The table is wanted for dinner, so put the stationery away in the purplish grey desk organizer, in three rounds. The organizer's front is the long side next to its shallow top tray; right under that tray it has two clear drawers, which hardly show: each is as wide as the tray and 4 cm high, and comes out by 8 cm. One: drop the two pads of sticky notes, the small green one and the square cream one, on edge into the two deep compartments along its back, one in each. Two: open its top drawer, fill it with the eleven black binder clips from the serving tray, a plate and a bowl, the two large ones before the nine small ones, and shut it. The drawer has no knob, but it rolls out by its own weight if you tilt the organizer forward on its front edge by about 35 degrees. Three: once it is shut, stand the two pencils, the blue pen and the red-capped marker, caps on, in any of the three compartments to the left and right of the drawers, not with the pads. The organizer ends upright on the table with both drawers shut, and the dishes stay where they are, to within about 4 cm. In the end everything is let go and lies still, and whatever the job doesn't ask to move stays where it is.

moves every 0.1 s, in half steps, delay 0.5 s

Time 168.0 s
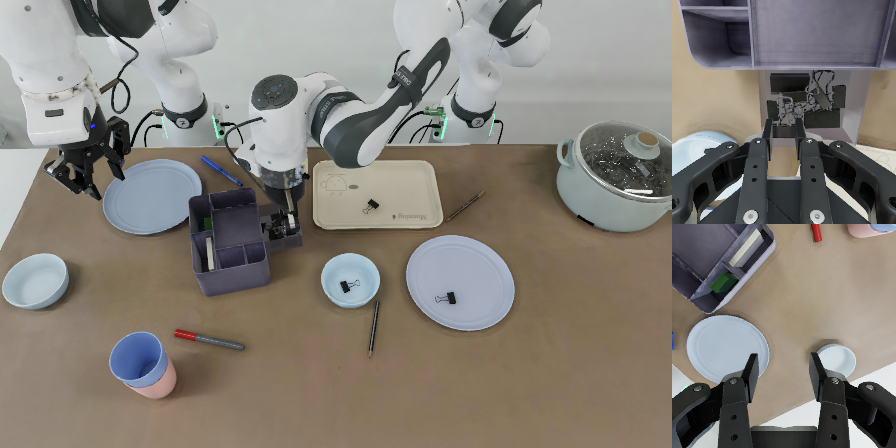C555 R408651373494600499450496414048e398585493 L479699388500600500476500597024e570609463

L504498502
L504498502
L504498502
L504498502
L504498502
L504498502
L504498502
L504498504500500500514
L506496504500500500509
L506482504500500500509
L506468504
L521458517500494500500
L537452531502490500500
L572468561504476500500
L601486590506464500500
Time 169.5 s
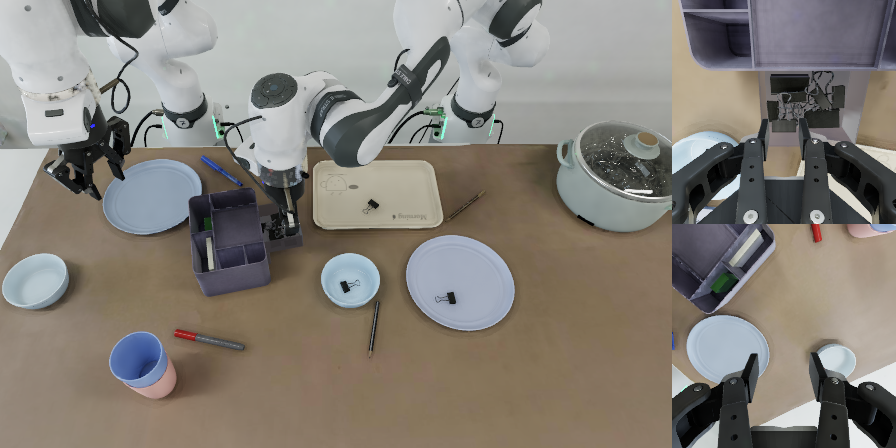C555 R408651373494600499450496414048e398585493 L479698388500600500476500597033e570609463

L628504613504454500514
L641512624502450500514
L651516630500446500513
L653514632498444502500
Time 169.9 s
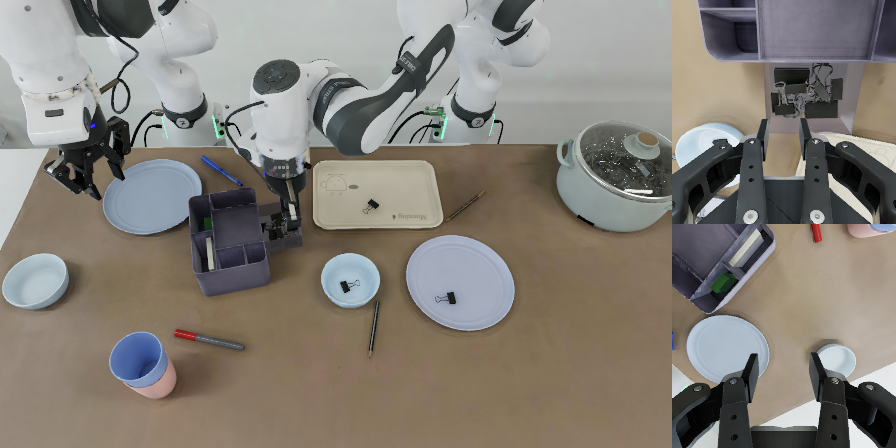C555 R408651373494600499450496414048e398585493 L481693388500600498476502597033e572606467

L645512624498446502500
L636510613496450502500
L614508594496456502500
L593506578496460504500
